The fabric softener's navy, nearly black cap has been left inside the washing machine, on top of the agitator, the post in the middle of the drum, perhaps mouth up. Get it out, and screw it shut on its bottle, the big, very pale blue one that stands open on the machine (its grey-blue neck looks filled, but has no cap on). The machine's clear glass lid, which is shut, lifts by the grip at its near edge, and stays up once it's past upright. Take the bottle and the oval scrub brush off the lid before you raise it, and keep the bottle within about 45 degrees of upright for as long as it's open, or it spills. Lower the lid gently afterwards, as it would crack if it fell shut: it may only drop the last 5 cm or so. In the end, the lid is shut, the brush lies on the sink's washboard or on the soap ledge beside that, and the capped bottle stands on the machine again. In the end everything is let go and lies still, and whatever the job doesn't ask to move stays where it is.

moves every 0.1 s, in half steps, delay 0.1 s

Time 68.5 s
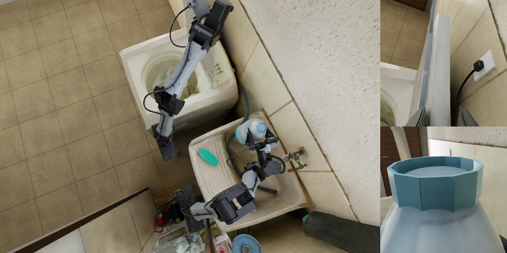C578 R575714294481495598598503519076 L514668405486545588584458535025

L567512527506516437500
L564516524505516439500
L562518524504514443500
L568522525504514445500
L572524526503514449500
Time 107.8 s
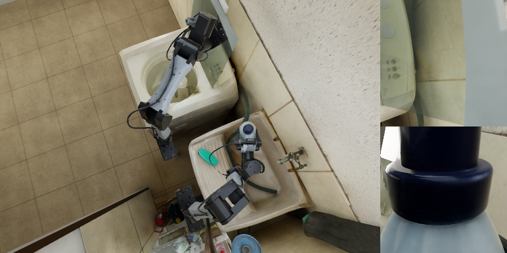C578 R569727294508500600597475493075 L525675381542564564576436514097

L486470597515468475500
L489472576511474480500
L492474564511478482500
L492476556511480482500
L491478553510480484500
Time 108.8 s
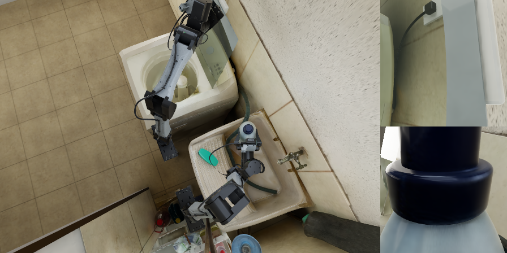C578 R569727294508500600597475493075 L522671402536553577564426520097

L494488532505486487500
L494488532505486489500
L493490527503488488500
L495490519502490490500
L496492516502490490500
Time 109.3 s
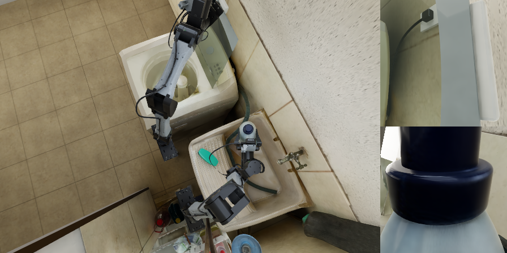C578 R569727294508500600597475493075 L522670406535551579562425521097

L497492514502492490500
L499494514502492490500
L499494512502492492500
L497498512500492494500
L498500508499494496500
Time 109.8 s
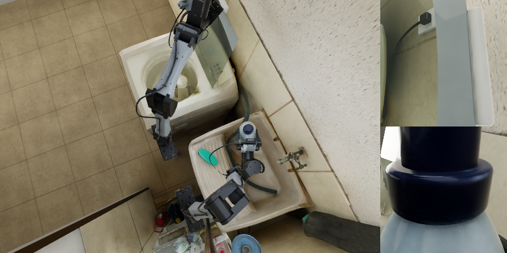C578 R569727294508500600597475493075 L521669407535549580560423521097

L499500504
hold
hold
hold
hold
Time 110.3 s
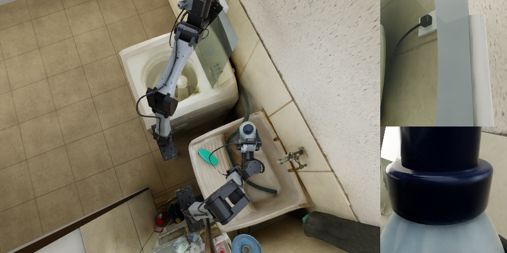C578 R569727294508500600597475493075 L521670408533549581558422523097

L527504509
L555508520
L561512522
L574530519
L572540516495500503500
L556546514
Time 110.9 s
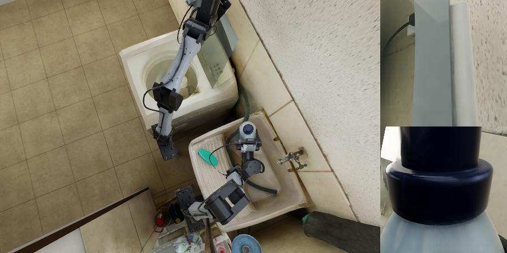C578 R569727294508500600597475493075 L530670413534546582557421521097

L541556508495500503500
L522558503
L512556503
L505532497
L502506490
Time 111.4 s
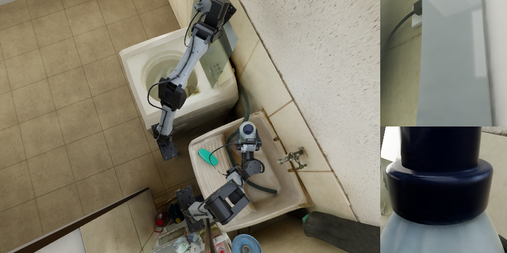C578 R569727294508500600597475493075 L536680415533549581558422523097

L482504481498504501500
L459502473496506501500
L443498463493508502500
L428492457491510502500
L417492454491510504500
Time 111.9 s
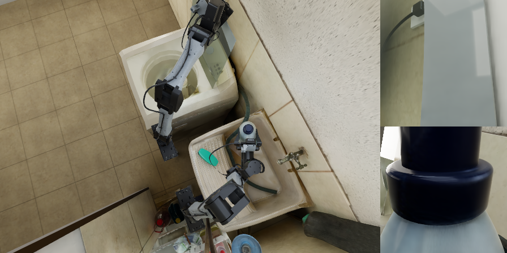C578 R569727294508500600597475493075 L532680414535547581557420522098

L413494451491512502500
L410498448489512501495
L410502446489512501495
L432506452491512502500
L437514449491514502494
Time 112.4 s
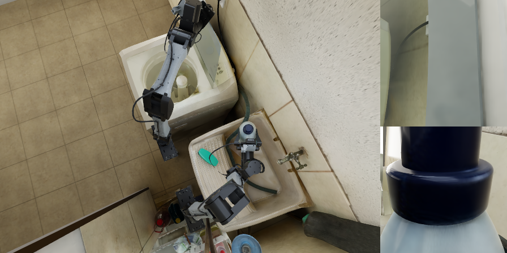C578 R569727294508500600597475493075 L514678409537549579556420523094

L443518446491518502494
L441518442492520500500
L434514442492520500491
L441518440494522499491
L451514442497524497494
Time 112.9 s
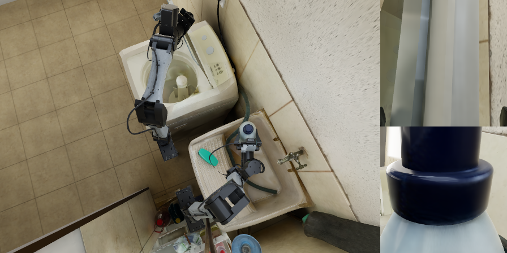C578 R569727294508500600597475493075 L494682403535555576557423530083

L488494456503526495500
L496484458506530491494
L499476456511534488494
L488476450514536485500
L505466456516532485500
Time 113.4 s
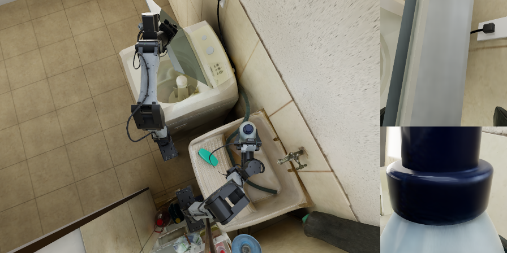C578 R569727294508500600597475493075 L478692397533563570558428537076

L505462456520532486492
L509452457524536486492
L498456452525536484495
L489464452525534484500
L489474454526532486500
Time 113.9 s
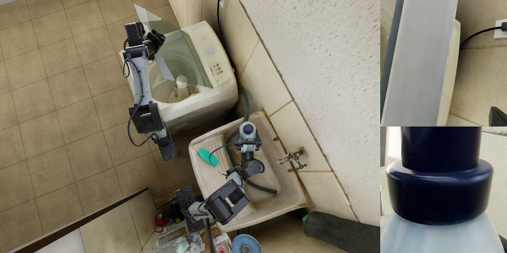C578 R569727294508500600597475493075 L465699392537565566557428539069

L490480456526532486500
L513464466526530486500
L512462468526528486491
L508468469527526484491
L494484466525526484494
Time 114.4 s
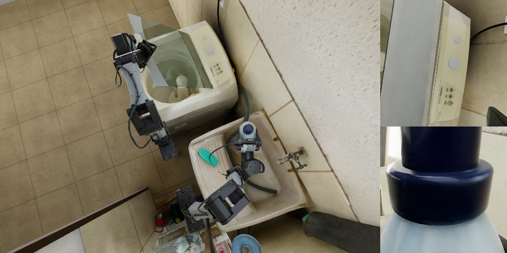C578 R569727294508500600597475493075 L455707386541564565557426536063

L486498466523524483500
L489502470523526483500
L492510473523526483500
L513490483523526483500
L516490485525524482493
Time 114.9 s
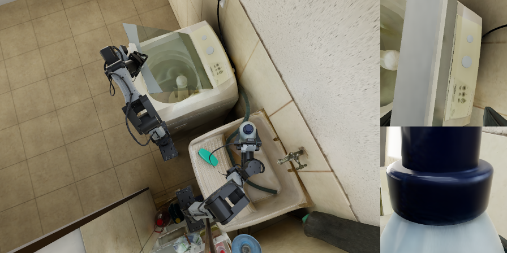C578 R569727294508500600597475493075 L443719380543563564556426536061

L514492487526524480493
L504506483526524478500
L515494489524522477500
L515496489527520476500
L515494491529518474500
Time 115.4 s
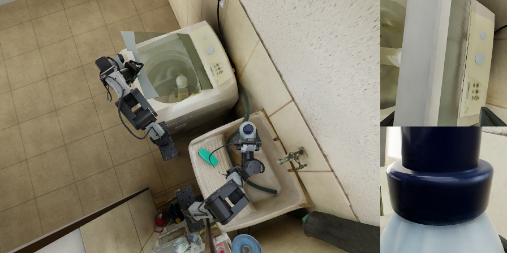C578 R569727294508500600597475493075 L436730377546563563556425535055

L509506490530518471500
L518492494528516472500
R491486502501496504490 L520496495528514472500
R481472501501494511490 L520494495530514471500
R473458501502492515490 L514508493531514467500
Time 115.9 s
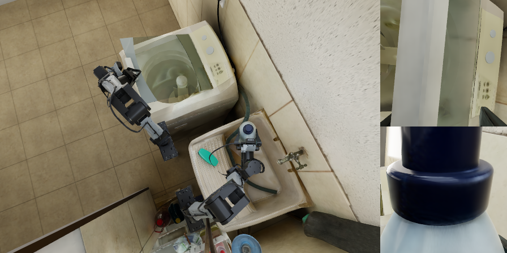C578 R568727294508500600597476493075 L430742374548561563555423532055

R477462500503494513490 L523494498529512466500
R475460500502494515490 L523494498531510467500
R475466500501494519490 L525492500531510467500
R469464498500492523490 L519506499532510463500
R466460504500490523490 L517520498530508462495
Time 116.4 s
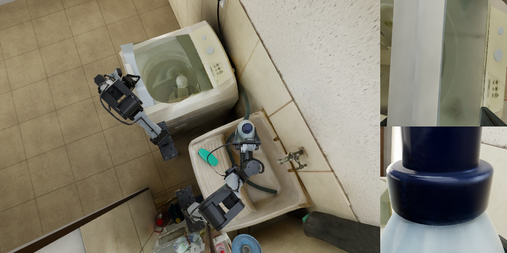C578 R564719294505499600598481495075 L426755372552557563553420528055

R463458507500490523490 L516520500530506462495
R465464510500492523490 L520504503528504462500
R457470524500492525490 L522500503529504460500
R449474539500494525490 L522504503527502459500
R445482554498496522490 L524496504526502461500
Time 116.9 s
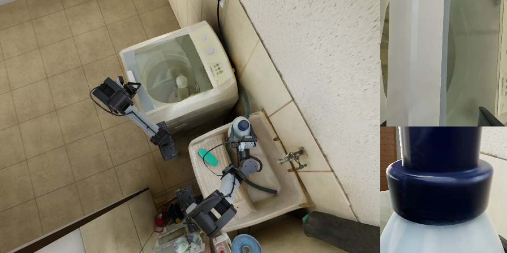C578 R555711297498497600599489502075 L423773370557552564550417524051

R449486563497500520490 L526488504526500463500
R465486557498504516490 L525470506525500465500
R476484562499508510490 L525462506525498465500
R481480567502510507490 L525460506523498465500
R476482577503512505490 L525460506524498463500
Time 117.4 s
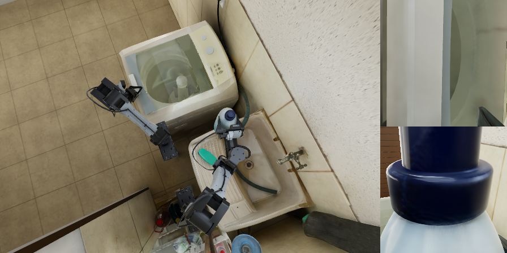C578 R541711308492499600600496508075 L423783370559549564548415522051

R489492561502510507490 L525452506521498464500
R490508564498510508490 L523450506521496464500
R489516567496510507490 L519448505521496464500
R482512580498510508490 L517454504521496464500
R486504564500508506490 L517454504521496464500
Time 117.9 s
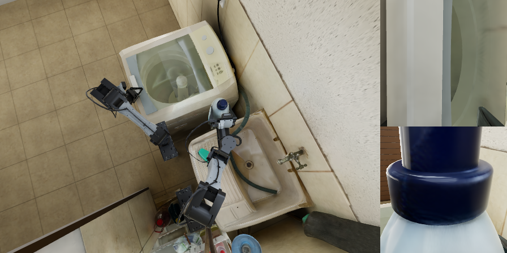C578 R533710319493498600600496506075 L423786370561547564545413520051

R482500563501508504490 L510454501520496470500
R483502568501510504490 L502454499519496474500
R477504581501510504490 L493456494517496475500
R483504566501508504490 L493456494516496477500
R479506565501506504490 L485456492515496481500
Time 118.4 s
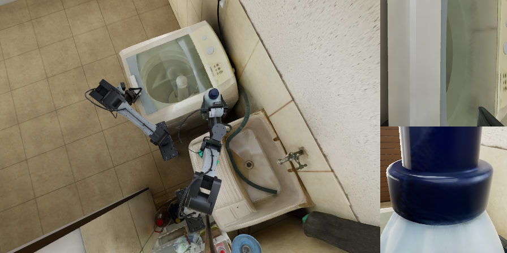C578 R524710332494498600600496506075 L422786369564540565539410517051

R481508567501508504490 L476456490515494483500
R475508580501510504490 L469456486515492483500
R479506565501508504490 L474456489514492485500
R476506564501506504490 L487464486509494482500
R478506569501506502490 L508476484504498476500
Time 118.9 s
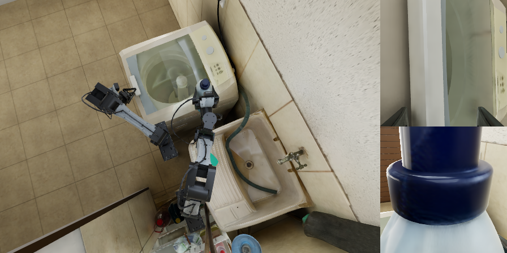C578 R516712343494499600600497506075 L413783368562538569541410513050

R475508582501508502490 L510480484502500476500
R479508565501508502490 L514482487500500475500
R474510563501506504490 L509472480500498475500
R473510567501506504490 L508464477500498475500
R472510578501506504490 L504462474500498475500
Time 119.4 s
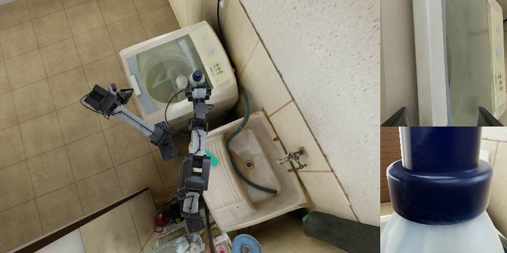C578 R508714355494499600600496506075 L410782367563536569540409511050

R478508563501506502490 L508466477498498477500
R480508553501506502490 L515464475498498477500
R486508548501506504490 L519462474496498476500
R492506548501506502490 L519458476495498478500
R494504542501506502490 L514456479497498481500
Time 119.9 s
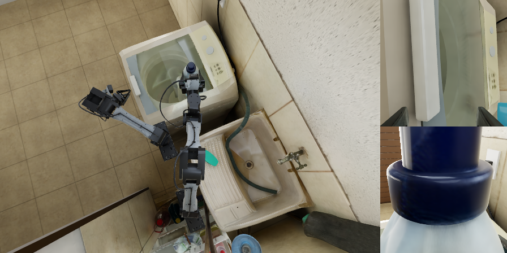C578 R502716365495499600600496505075 L407778364563534570538408510050

R493504535501506502490 L513456483496500483500
R494502532503504503490 L512454486498500483500
R495502530503504503490 L511454490498500485500
R497500528 L511454488498500485500
R497500526 L511456488498498485500
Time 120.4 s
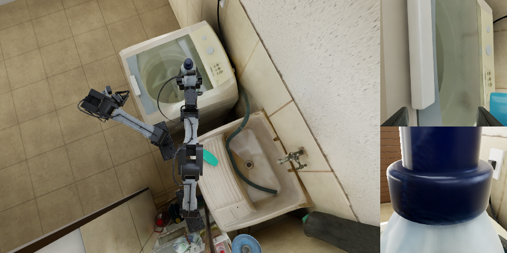C578 R499717370495500600600496505075 L406776361564533569537408511050

R497500526 L509454490500498485500
R498498522 L510454492500498485500
R502498517 L512456495500498485500
R505498514 L511458497499498487500
R507496512 L511460497499498487500
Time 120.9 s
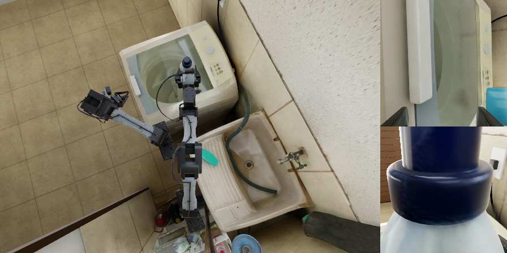C578 R497718372495500600600496505075 L406775360564533569536407511050

R507496512503504503490 L511460497499498487500
R505494512503504503490 L511460499499498487500
R506496510 L511462499499498487500
R503496505 L511470499499498487500
R501498502 L511482499499498489500
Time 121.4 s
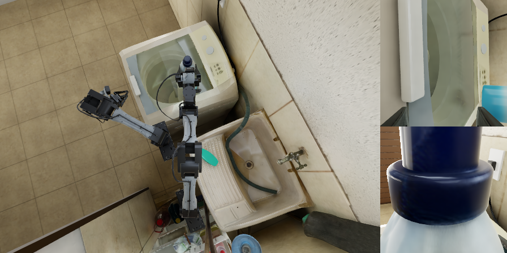C578 R498718373497499600600496503075 L406772360565533569535407511050

L508490500501498490500
L506496501501498494500
hold
hold
hold
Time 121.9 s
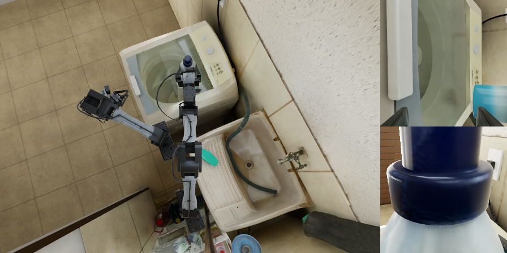C578 R498718373498499600600497502075 L407770360566530569531406512050

L500504500
L500504500
L500504500
L500504500
L500504500
L500504500
L500504500
L500504500
L500504500
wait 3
R490516516
R481528526
R478536530
R478544523
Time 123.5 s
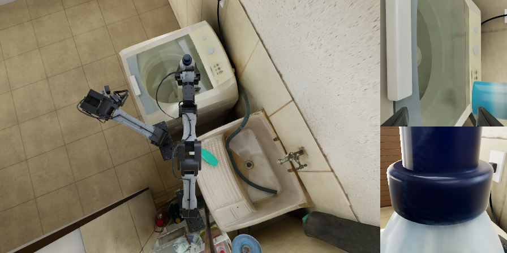C578 R497719376497498600600497503075 L407770360566529570530405511050

R485540517
R494528515
R502514509
R507510506
R506512501
